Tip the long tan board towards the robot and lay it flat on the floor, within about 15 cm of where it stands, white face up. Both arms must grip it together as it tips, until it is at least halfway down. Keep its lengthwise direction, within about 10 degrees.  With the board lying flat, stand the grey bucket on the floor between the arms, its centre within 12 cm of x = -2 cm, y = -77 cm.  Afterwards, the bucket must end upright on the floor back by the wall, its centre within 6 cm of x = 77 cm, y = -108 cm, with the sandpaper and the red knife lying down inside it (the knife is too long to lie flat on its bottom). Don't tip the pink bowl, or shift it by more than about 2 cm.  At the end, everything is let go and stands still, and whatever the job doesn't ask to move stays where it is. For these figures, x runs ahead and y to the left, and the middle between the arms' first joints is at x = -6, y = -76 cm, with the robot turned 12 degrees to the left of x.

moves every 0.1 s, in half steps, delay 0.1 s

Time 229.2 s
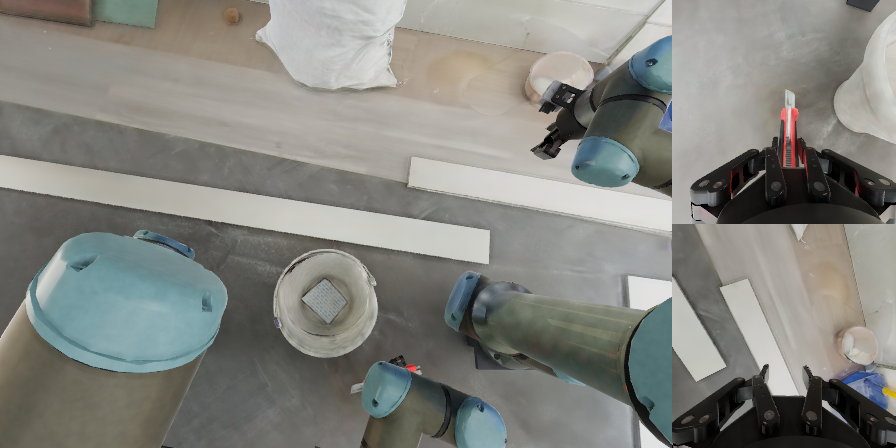C576 R624664341516597520555475579057 L534696202480598498468495594033

L491326505517460462490
L490382506510472473490
L496446505505486488490
L499488503
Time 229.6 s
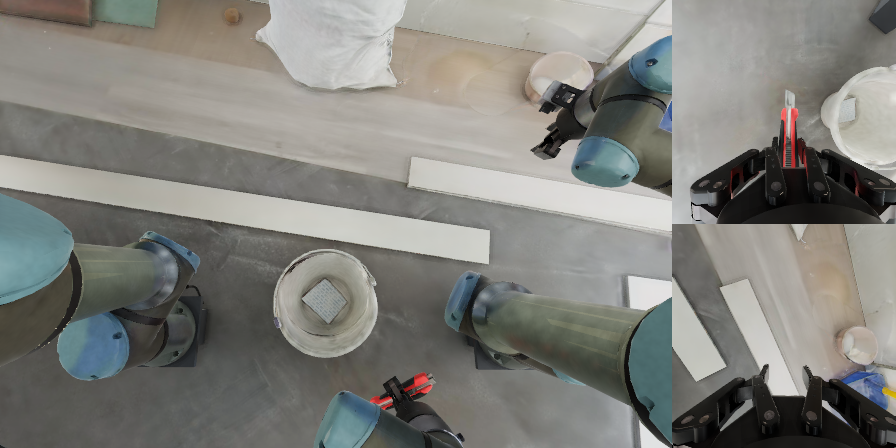C576 R624664341516597520555475579057 L533668203500600506446495584033

hold
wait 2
L492496514501498497490
L470482552503492494490
L439466605508486486490
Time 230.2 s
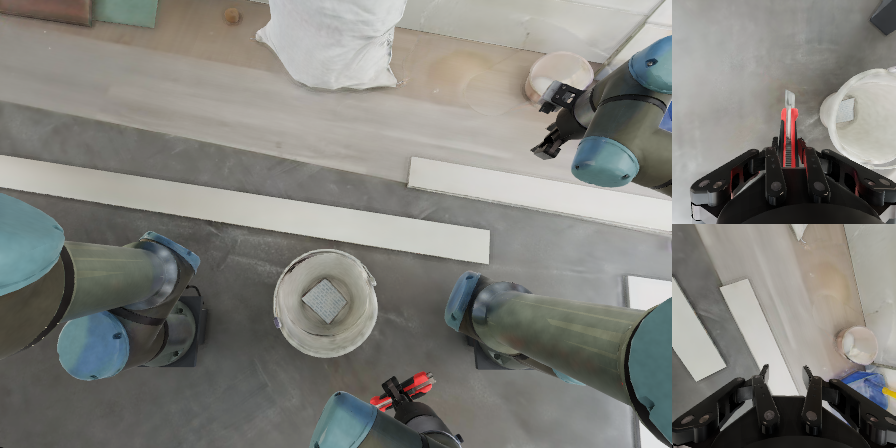C576 R624664341516597520555475579057 L531667206502600507444495583033

L409456649509480481490
L384460670512476477490
L374472672512474477490
L376486656513476479490
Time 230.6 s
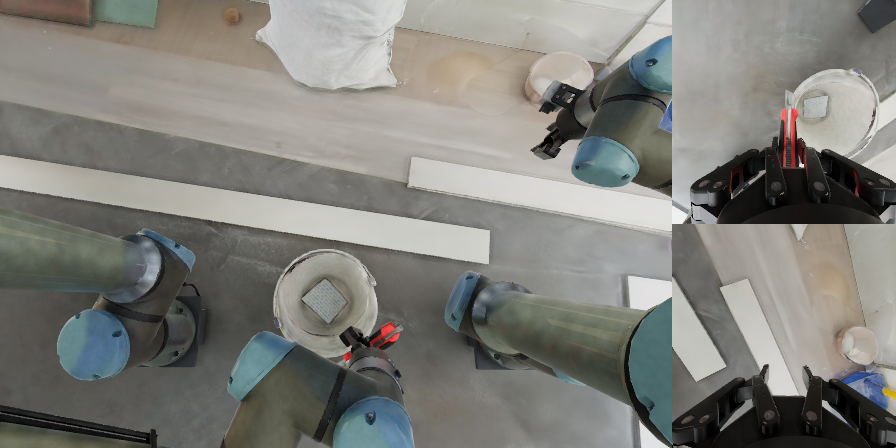C576 R624664341516597520555475579057 L515660231512598514435497576033

L396498624510480482490
L431502580507486489490
L469502534503494494490
L493500509
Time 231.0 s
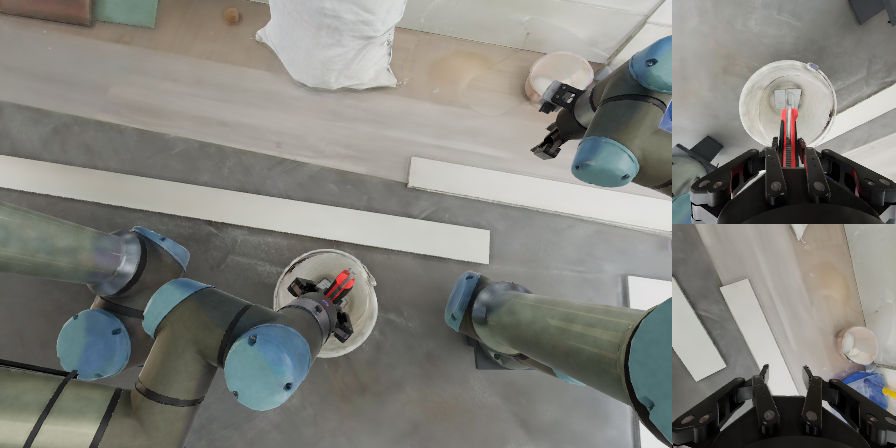C576 R624664341516597520555475579057 L498660251519596521426500567033

hold
hold
hold
L500512500
L500524500
